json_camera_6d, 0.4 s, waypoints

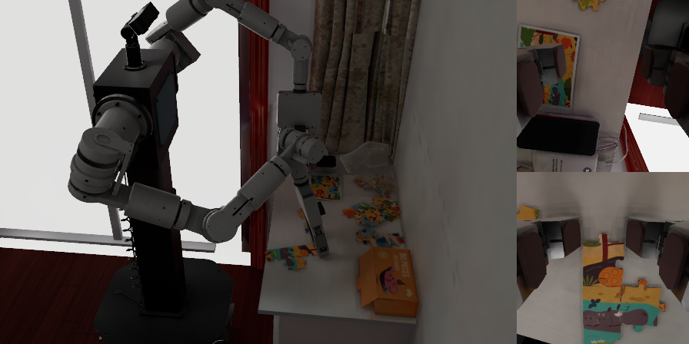R 206 246 1891, 26 77 58, 17 56 -81, 54. L 141 -21 2090, 0 92 39, -100 1 -3, 102. Camera 1284, 0 -83 -56
{"right": {"position": [0.206, 0.246, 1.891], "rotation": [0.949, -0.316, -0.013, 0.174, 0.556, -0.813], "gripper": 0.054}, "left": {"position": [0.141, -0.021, 2.090], "rotation": [0.030, 0.388, -0.921, -1.000, 0.010, -0.029], "gripper": 0.102}}

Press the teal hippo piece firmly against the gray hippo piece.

{"right": {"position": [0.206, 0.245, 1.890], "rotation": [0.948, -0.318, -0.012, 0.176, 0.555, -0.813], "gripper": 0.078}, "left": {"position": [0.143, -0.021, 2.088], "rotation": [0.028, 0.386, -0.922, -1.000, 0.012, -0.026], "gripper": 0.101}}
